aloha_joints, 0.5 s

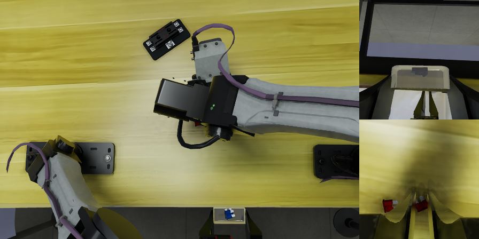R joints 76 101 61 -41 22 63, 111 -9 17, 39 5 -92, 18 -98 3, 15. L joints -124 136 97 -67 -23 51, -123 -39 -12, 47 -2 -88, -2 100 -3, 66. Camera -2 -1 697, 13 10 -99, 1 -100 -10
[-2.164, 2.371, 1.696, -1.166, -0.408, 0.891, 0.76, 1.323, 1.767, 1.062, -0.709, 0.379, 1.103, 0.17]

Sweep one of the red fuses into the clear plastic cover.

[-2.153, 2.417, 1.694, -1.129, -0.404, 0.906, 0.30, 1.457, 1.728, 1.003, -0.791, 0.380, 1.280, 0.18]
